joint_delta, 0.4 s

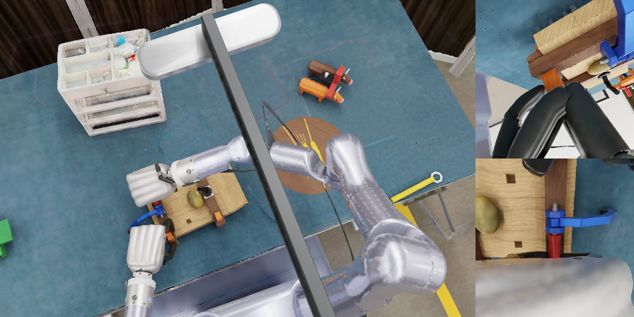R joints 67 -115 57 -50 132 28 71, 383 130 65, 0 0 -100, -8 100 0, 12, tips -11 99 107, -31 108 138, -31 74 86, -43 74 67, -58 71 57. L joints -22 -105 15 -92 79 88 31, 264 115 71, 6 -74 -67, 90 -25 35, 21, tips 19 97 114, 44 111 140, 34 77 77, 47 83 63, 62 81 51. Camera -24 59 1262, 33 -12 -94, -35 -94 0

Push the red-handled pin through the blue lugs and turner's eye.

R490505485472494483514488i500501500m500500500 L499500499501497500500505t500500500i500499500
